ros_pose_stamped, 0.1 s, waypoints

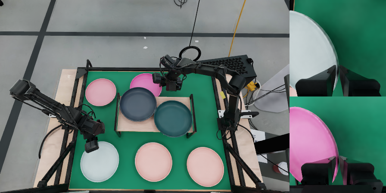R 218 -70 82, -5 43 -90, 9 -90 -43, 6. L -135 296 76, -42 -17 -89, 82 34 -45, 5. Camera -276 28 1013, 41 0 -91, 1 -100 0
right_pose: {position: {x: 0.2182, y: -0.0704, z: 0.0823}, orientation: {x: -0.974, y: -0.052, z: 0.016, w: 0.222}}
right_gripper: {position: 0.0058}
left_pose: {position: {x: -0.1354, y: 0.2959, z: 0.0758}, orientation: {x: -0.540, y: -0.809, z: 0.192, w: 0.130}}
left_gripper: {position: 0.0052}

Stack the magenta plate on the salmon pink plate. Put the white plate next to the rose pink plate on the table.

right_pose: {position: {x: 0.2211, y: -0.0752, z: 0.0916}, orientation: {x: -0.973, y: -0.055, z: 0.014, w: 0.224}}
right_gripper: {position: 0.0000}
left_pose: {position: {x: -0.1357, y: 0.2961, z: 0.0764}, orientation: {x: -0.540, y: -0.809, z: 0.191, w: 0.130}}
left_gripper: {position: 0.0000}
